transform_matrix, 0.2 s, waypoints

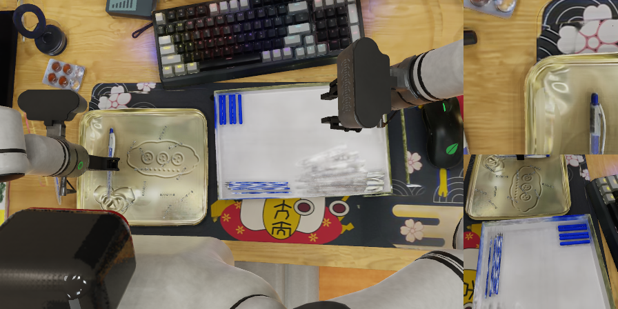R 276 -248 127, 0 50 -87, 100 1 0, 31. L 191 166 17, 0 1 -100, -1 -100 -1, 8. Camera 141 -208 854, 8 16 -98, 1 -99 -16
right matrix: -0.011 1.000 -0.004 0.276 0.866 0.012 0.500 -0.248 0.500 0.002 -0.866 0.127; gripper: 0.031
left matrix: 1.000 -0.011 0.001 0.191 -0.011 -1.000 0.005 0.166 0.001 -0.005 -1.000 0.017; gripper: 0.008

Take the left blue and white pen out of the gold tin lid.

right matrix: -0.011 1.000 -0.003 0.276 0.865 0.011 0.501 -0.248 0.501 0.003 -0.865 0.127; gripper: 0.030
left matrix: 1.000 -0.011 -0.005 0.190 -0.011 -1.000 -0.003 0.165 -0.005 0.003 -1.000 0.015; gripper: 0.000
